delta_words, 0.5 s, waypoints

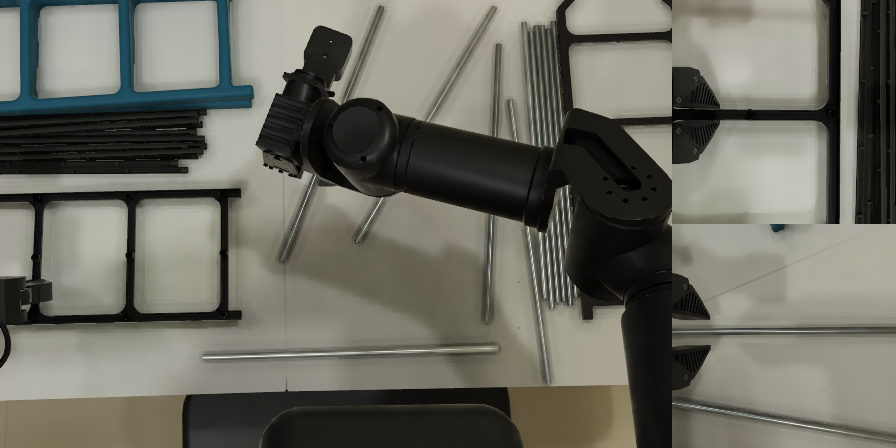R -32 1082 255, 1 100 0, 94 0 -35, 25. L -415 1115 97, 0 98 17, 100 0 2, 11. Camera 1156, 0 99 17, 100 0 0

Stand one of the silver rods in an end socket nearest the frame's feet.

R left 7 down 25 near 12 tipnear 1 cw 1 tipleft 1 close 1 L down 1 near 1 tipaway 0 close 11
